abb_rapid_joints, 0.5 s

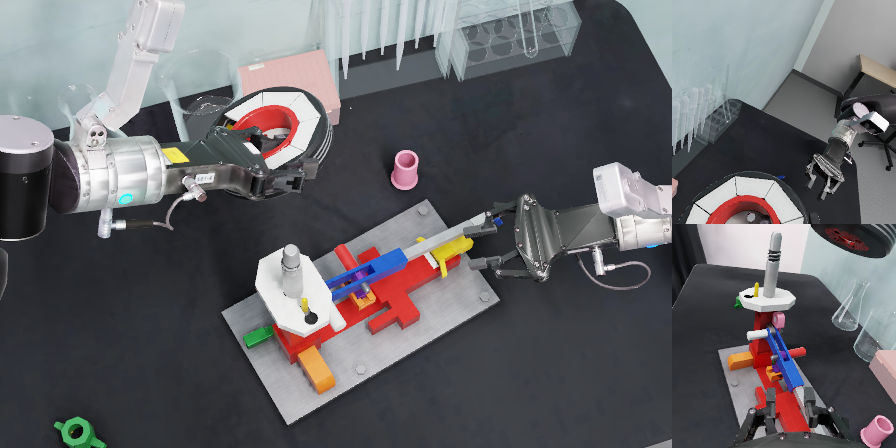R joints 75 53 -110 -64 74 -37 56, 472 -156 157, 15 96 -26, 98 -11 17, 27. L joints -74 38 64 -72 -66 45 -48, 538 28 306, 16 -87 -46, -86 -35 37, 38. Camera 93 86 1089, 42 -10 -90, -23 -97 0
T_ROB_R: MoveAbsJ [75.0,53.3,-110.4,-64.4,74.2,-37.3,56.2], vmax, fine, tool0;
T_ROB_R: g_MoveTo 26.7;
T_ROB_L: MoveAbsJ [-73.8,37.6,64.2,-72.1,-66.0,44.6,-47.6], vmax, fine, tool0;
T_ROB_L: g_MoveTo 37.7;

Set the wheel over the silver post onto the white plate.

T_ROB_R: MoveAbsJ [78.3,53.1,-110.2,-66.3,61.8,-44.5,47.3], vmax, fine, tool0;
T_ROB_R: g_MoveTo 40.9;
T_ROB_L: MoveAbsJ [-73.9,37.3,64.4,-71.8,-66.1,44.5,-47.8], vmax, fine, tool0;
T_ROB_L: g_MoveTo 0.0;
